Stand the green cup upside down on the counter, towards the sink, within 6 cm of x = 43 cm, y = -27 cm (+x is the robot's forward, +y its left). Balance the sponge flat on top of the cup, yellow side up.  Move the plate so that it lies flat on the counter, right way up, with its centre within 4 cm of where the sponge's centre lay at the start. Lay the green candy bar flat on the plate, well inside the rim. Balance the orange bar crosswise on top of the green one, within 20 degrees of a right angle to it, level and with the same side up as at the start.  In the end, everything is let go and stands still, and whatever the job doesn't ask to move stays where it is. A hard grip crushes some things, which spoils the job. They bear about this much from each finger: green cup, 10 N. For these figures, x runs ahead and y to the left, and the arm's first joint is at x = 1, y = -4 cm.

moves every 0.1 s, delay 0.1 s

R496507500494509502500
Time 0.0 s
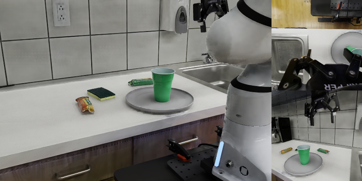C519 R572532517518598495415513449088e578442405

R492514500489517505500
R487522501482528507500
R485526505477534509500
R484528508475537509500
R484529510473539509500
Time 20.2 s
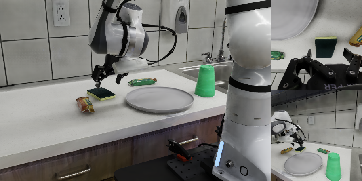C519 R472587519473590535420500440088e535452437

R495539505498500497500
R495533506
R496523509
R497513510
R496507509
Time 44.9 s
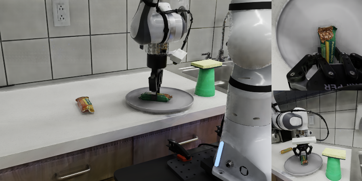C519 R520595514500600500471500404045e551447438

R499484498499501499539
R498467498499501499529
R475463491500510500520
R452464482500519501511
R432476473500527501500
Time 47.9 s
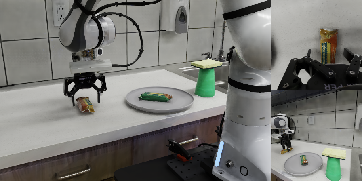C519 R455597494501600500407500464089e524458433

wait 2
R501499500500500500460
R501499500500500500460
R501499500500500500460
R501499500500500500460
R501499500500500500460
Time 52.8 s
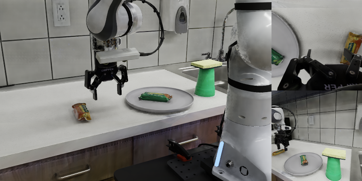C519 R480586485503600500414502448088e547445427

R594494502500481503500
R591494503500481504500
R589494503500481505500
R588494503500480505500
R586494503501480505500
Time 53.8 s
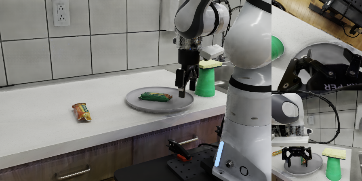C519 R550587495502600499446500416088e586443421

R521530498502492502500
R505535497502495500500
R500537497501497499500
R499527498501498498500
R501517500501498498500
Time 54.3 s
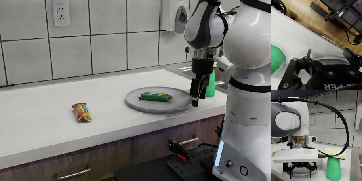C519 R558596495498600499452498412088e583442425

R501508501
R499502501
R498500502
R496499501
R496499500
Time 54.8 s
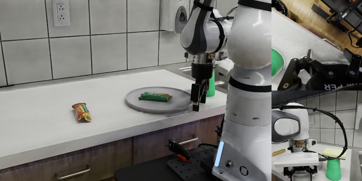C519 R559600495501600499453500412088e576442430

R497500498
R497500497
R498500497
R498500497
R498500498
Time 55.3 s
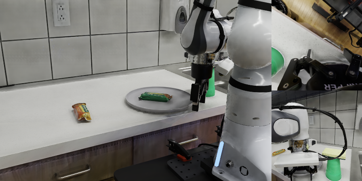C519 R559600495501600500454500411088e576442430

R498499499
hold
hold
hold
hold
hold
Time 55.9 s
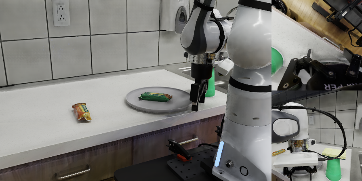C519 R558599495500600500454500411088e576442430

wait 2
R494501503
R487501507
R478502510
R474504514
R469506517501499496500
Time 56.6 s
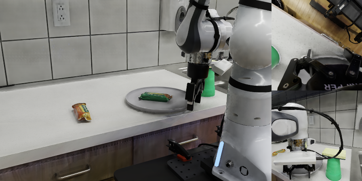C519 R552599495496600499453498412088e574443431

R466508520501499495500
R461508522501498494500
R457508523501498494500
R456508522501498494500
R454508520500498495500
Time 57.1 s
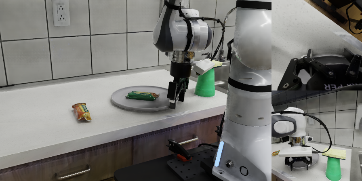C519 R537599500496600500452498412088e560444434

R453508519499499495500
R452508519499499496500
R451508519499500496500
R450509518499501496500
R449510517499501496500
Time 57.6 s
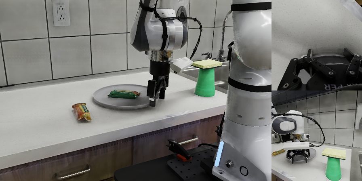C519 R519599506497600501455500411088e546447435

R448510517499501496500
R452510516498502496500
R456510515498502496500
R463510513499502496500
R467509511499502497500
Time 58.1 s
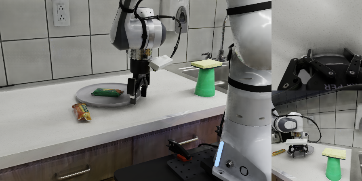C519 R502599511498600501455500411088e537451436

R478505506499502497500
R488500502498502497500
R494501500498502497500
R498502500499502497500
R499503500499502497500
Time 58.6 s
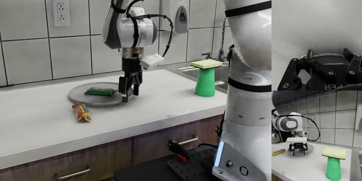C519 R495598513498600501455500411089e533453437

R500503499499502497500
R500503499499501497500
R500503499499501497500
R501503500499501497500
R501503501
R501503502
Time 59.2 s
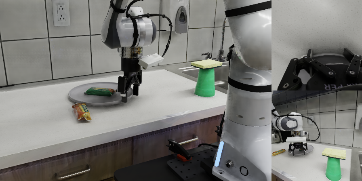C519 R495598513499600500454499411088e533453437

R501503502
R501502501
hold
hold
hold
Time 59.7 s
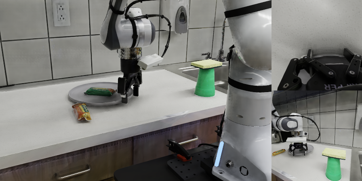C519 R495599513501600500453500412088e532454437

hold
R503481498
R507463496
R488455479500509501500
R468452460499518503500
R447466441499527504500
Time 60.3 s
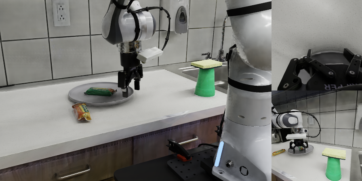C519 R495592514504600501449503414088e535451434

R436481430499532504500
R433492429499534503500
R433498432499535502500
R434500437499535501500
R433501442499535501500
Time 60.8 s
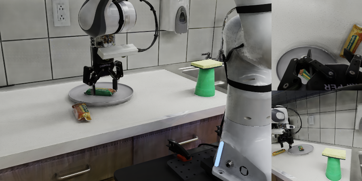C519 R470584490501600501419501441088e537448425

R449516459499527501500
R465532474498519500500
R483540489498511500500
R492541500499506500500
R495530504500503501500
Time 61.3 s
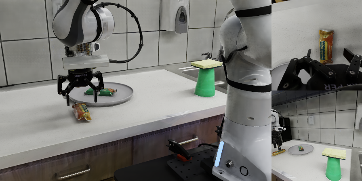C519 R455590476502600500406501466088e528452419

R495518504
R494508502499500503500
R493503500499500504500
R494501499499500504500
R496501499499499503500e503499508
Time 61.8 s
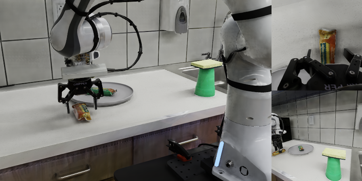C519 R454596477502600501405502468088e523456419

R499501499e503498507
hold
R501498499
R501497498
R501497497
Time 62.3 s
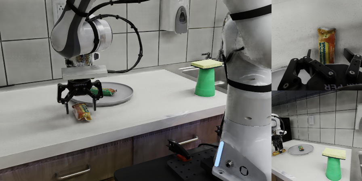C519 R453597477500600500405500468088e523456421

R501498498
R503499499
R504500499
R504501499
R503500500
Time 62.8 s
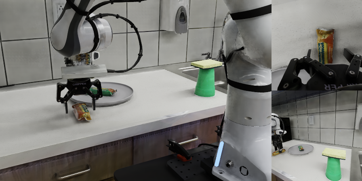C519 R453596476500600500405500467088e524455421

hold
hold
hold
hold
hold
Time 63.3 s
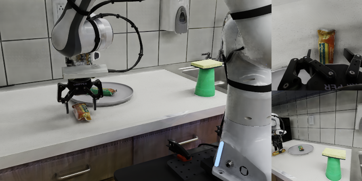C519 R454596476500600500406500467088e524455421

R500501500500501500460
R500501500500501500460
R500501500500501500460
R499500500500501500460
R499500500500501500460
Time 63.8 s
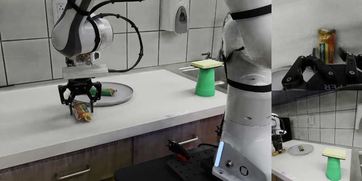C519 R454596476500600500406500467061e524455421

R499500500500501500460
R499500500500500500460
R499500500500500500464
R499485500500500500473
R499469500500500500473
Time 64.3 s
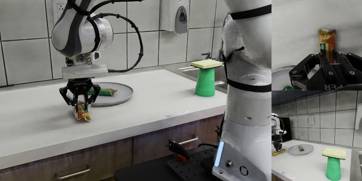C519 R454596477500600500405500468028e525455421

R503453516500504500473
R507443530499509500490
R513454551498516499490
R516470566498520499490
R518486577498523498490
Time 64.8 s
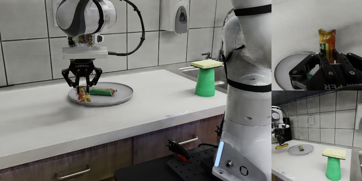C519 R455582487498600501402498478028e531451423

R516496581498524498490
R511502581498524498490
R507505579499523497490
R502512566499519497490
R499518555499516497490e466532526
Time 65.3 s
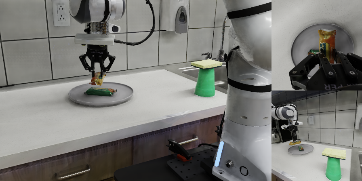C519 R464578517498600500400498509028e528455432

R495524534499510497490e471528520
R491528517498505498490
R489522505
R488514501
R489506501
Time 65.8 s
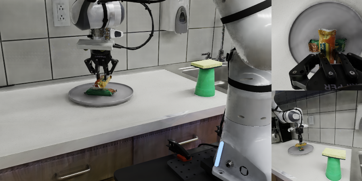C519 R466585527501600500402501519028e521462438

R490502502
R491502502
R493502501
R496503500
R498503500
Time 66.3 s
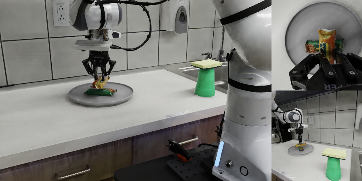C519 R464585528500600500402500520028e519463438

hold
hold
hold
hold
hold
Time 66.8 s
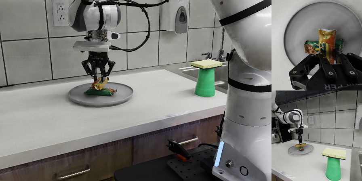C519 R463586528501600499402501520028e518464438

hold
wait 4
R501504499
R501510499
R501510500
R502510500
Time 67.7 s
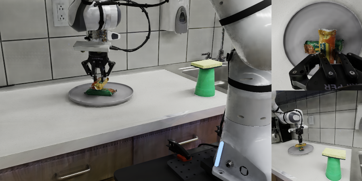C519 R463587528500600499402500520028e518464439

R502508501
R501506501
R501504502
R501504502
R501504502
R500503502
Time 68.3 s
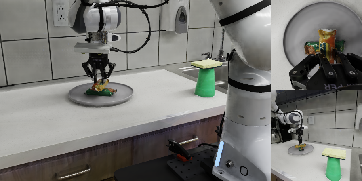C519 R464588527500600498402501520028e518465439

R500502502
hold
hold
hold
hold
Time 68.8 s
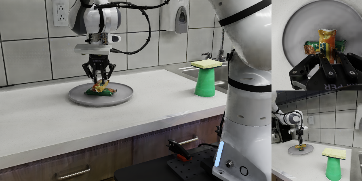C519 R464589528500600499402500520028e517465439

hold
R500500499500500500540
R500500499500500500540
R500500499500500500540
R500500499500500500534
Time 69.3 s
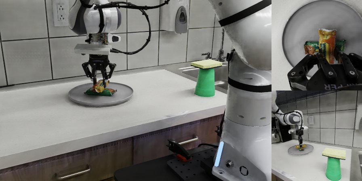C519 R464589528500600499402500520041e517465439

R500500499500500500525
R500500499500500500516
R500485499500500500507
R500470499
R503456495
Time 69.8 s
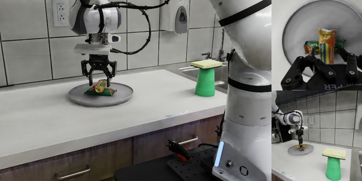C519 R463588528500600499402500520071e518464439

R507446489
R512451484
R515460479
R515476481499502497500
R513487486499502497500
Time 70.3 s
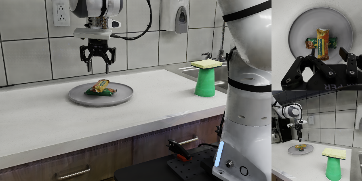C519 R463574526497600500402497518071e524458436

R512494490499502496500
R511496494499502496500
R509496496500502496500
R508496496500502496500
R506495496500502497500
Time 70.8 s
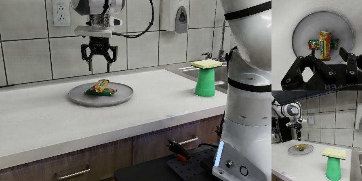C519 R465572524498600500402498518071e527456434

R504496497
R503497498
R502499499
hold
hold
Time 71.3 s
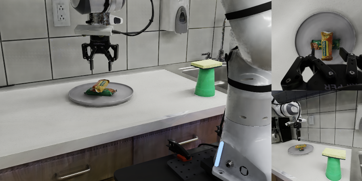C519 R466571523500600500402500520071e527455433

hold
hold
hold
hold
hold
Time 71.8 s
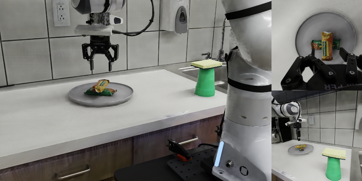C519 R466571523500600500402500520071e527455433

hold
hold
hold
hold
hold
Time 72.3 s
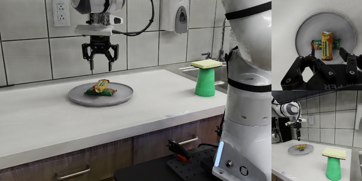C519 R466571523500600500402500520071e527455433

hold
hold
hold
hold
hold
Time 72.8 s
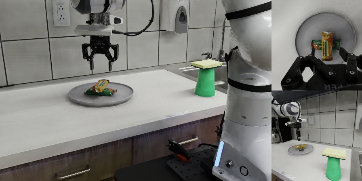C519 R466571523500600500402500520071e527455433

done
